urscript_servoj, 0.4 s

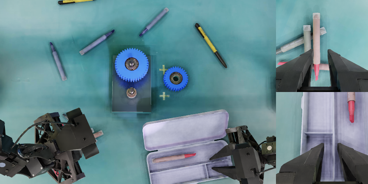R joints 49 4 63 62 -28 -29, -174 -204 16, -13 67 -73, 98 19 -1, 16. L joints -32 3 35 31 42 -78, -130 128 69, 17 -37 -91, -90 -43 1, 17. Camera -160 5 804, 21 -2 -98, 0 -100 2
servoj([0.8506, 0.0618, 1.1078, 1.0788, -0.4830, -0.5006]) # right
rq_move(190) # right
servoj([-0.5600, 0.0483, 0.6063, 0.5338, 0.7368, -1.3684]) # left
rq_move(189) # left

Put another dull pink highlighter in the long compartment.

servoj([0.8405, 0.0689, 1.1102, 1.0775, -0.4805, -0.4939]) # right
rq_move(191) # right
servoj([-0.5641, 0.0678, 0.6116, 0.5401, 0.7372, -1.3714]) # left
rq_move(191) # left
